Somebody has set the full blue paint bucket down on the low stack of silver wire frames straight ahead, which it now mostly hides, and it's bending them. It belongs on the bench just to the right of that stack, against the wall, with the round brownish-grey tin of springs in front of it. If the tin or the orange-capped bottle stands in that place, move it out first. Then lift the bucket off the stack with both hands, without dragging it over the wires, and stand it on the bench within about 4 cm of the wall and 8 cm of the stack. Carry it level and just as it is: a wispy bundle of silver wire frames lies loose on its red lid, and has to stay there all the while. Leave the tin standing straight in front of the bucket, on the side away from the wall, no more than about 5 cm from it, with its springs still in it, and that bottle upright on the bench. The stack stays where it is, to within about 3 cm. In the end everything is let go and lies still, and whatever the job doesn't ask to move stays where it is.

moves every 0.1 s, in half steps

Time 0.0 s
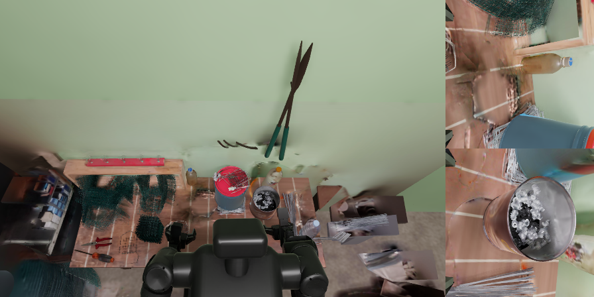C559 R566833339490583555599502515107e577786234 L453836337511561578599503484107e434769216

R503492512502502500460
R506484527506502501460
R511466557512504499468
R513452578516506499487
R517442598520508500500
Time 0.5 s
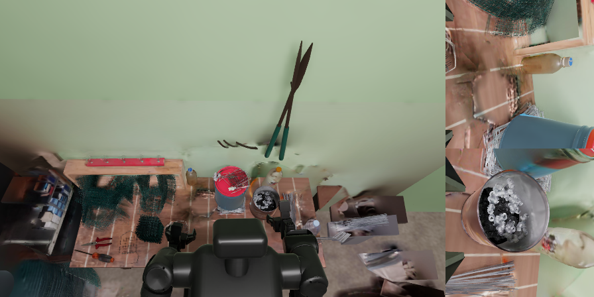C559 R567826351492578562599501512067e576791242 L453836337511561578599503484107e434769216

R518438604520510500500e502536591
R520436606520510500500e505530595
R526434605520510500500
R522436605520508500500
R518436604522508500500
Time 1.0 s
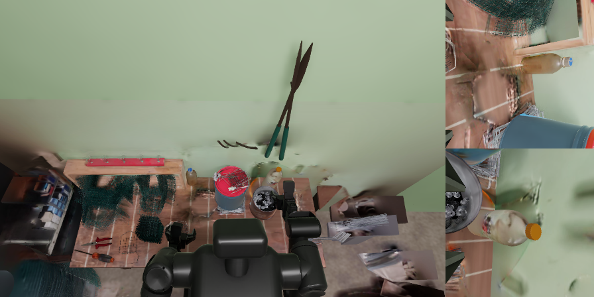C559 R572811376497567574600500504067e576797264 L453836337511561578599503484107e434769216

R519440598520508500500
R516444590518508500500
R514456568514506499500
R506470545508504501500e517496538
R504488522e518496518
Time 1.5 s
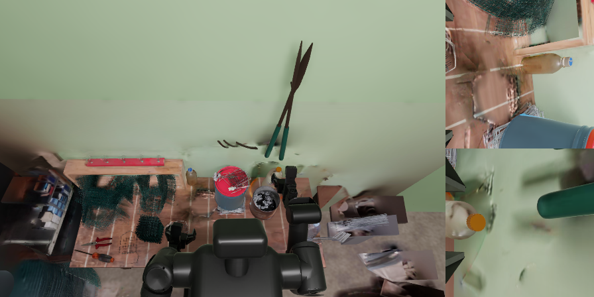C559 R574801392500558581600501500067e576798278 L453836337511561578599503484107e434769216

R511494509
R504500502
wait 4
R501506506504500502500
R501512514508500505500
R500530522509500507500
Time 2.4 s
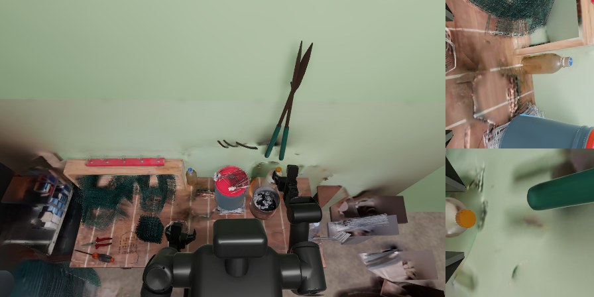C559 R575801396499553585600503499067e578798277 L453836337511561578599503484107e434769216

R497540530513500509500e529496467
R495546534509500507500e536494479
R501546534506500505500
R495532534
R497524532
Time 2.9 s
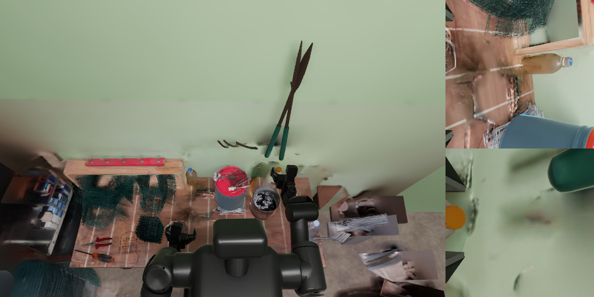C559 R575809405497547588600508499067e582797275 L453836337511561578599503484107e434769216

R496512524e530492521
R497508516e537490515
R501506508
R496504502
hold
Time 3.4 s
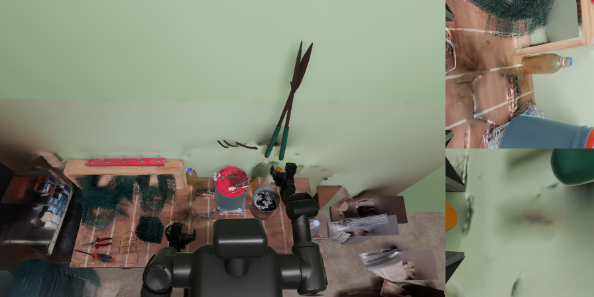C559 R575811408497546588600508499067e586796278 L453836337511561578599503484107e434769216

hold
hold
R498500500500500500460
R498500500500500500460
R498500500500500500460
R500500500500500500463
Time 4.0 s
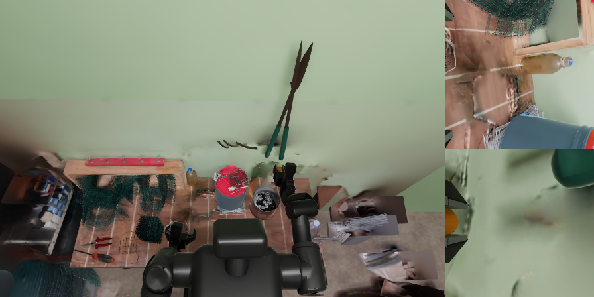C559 R574811408497546588600508499029e586796278 L453836337511561578599503484107e434769216

R500500500500500500472
R500500500500500500472
R500500500500500500472
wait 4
R500494500
R500488500
R508474501
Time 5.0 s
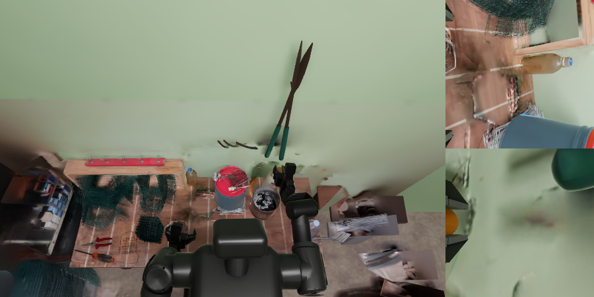C559 R574811407496548588600508500029e587795278 L453836337511561578599503484107e434769216

R518460504e529490513
R542452506e543486514
R562454506
R578462505
R584466506
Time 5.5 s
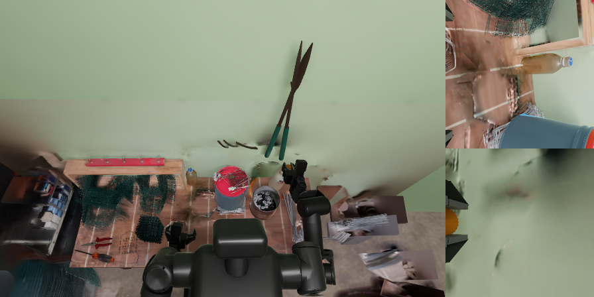C559 R586803408496547588600508500029e595792280 L453836337511561578599503484107e434769216

R594478505
R596486503
R598492501
R598498501
R594500501
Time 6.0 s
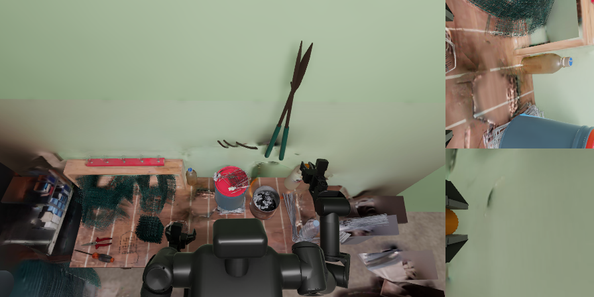C559 R609801408496547588600508500029e606787279 L453836337511561578599503484107e434769216

R592500501
R574510501
R558518501
R528528499
R514534499
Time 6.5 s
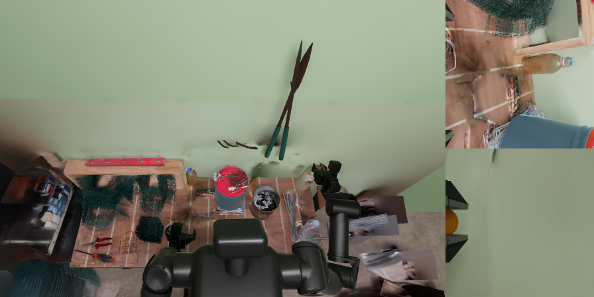C559 R623806408497547588600508499029e611784278 L453836337511561578599503484107e434769216

R502532500
R498526500
R498514502
R500508502
hold
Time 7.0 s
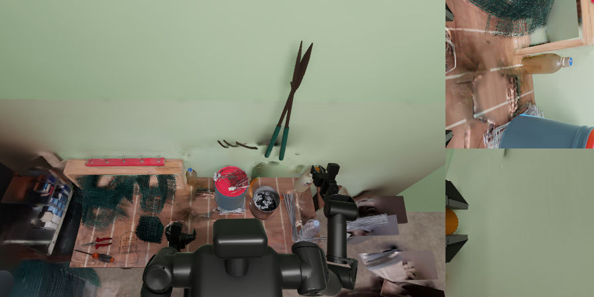C559 R623811408497547588600508499029e610785277 L453836337511561578599503484107e434769216

hold
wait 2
R498500500500500500532
R498500500500500500532
R498500500500500500527
R500500500500500500510
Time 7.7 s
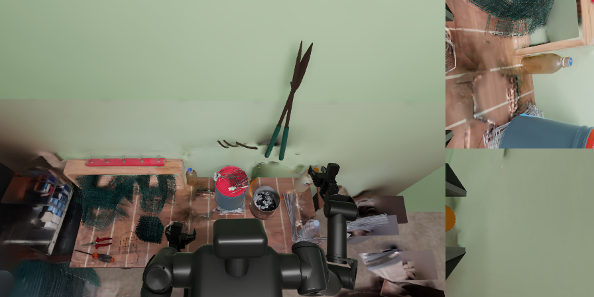C559 R623811408497546589600508499058e610785277 L453836337511561578599503484107e434769216

hold
hold
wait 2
R501498494
R501494488
R503484466
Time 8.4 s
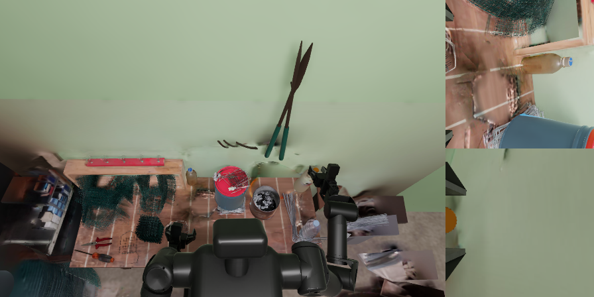C559 R622809407496546589600508500060e610785275 L453836337511561578599503484107e434769216

R503474448
R488480437494500497500
R472492433490500497500
R441514442486500497500
R420534450482500496500
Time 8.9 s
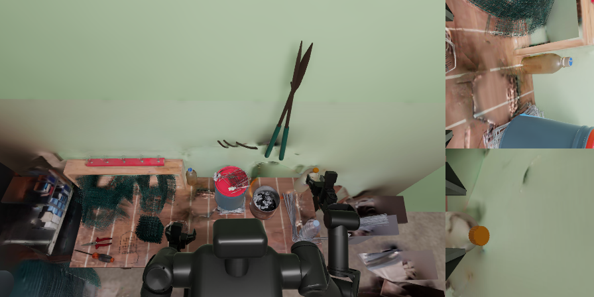C559 R615808392499553585600505498060e608786265 L453836337511561578599503484107e434769216

R397546458478496498500
R393548462476496498500
R391546466478498496500
R391544468478498496500
R395544468478496498500
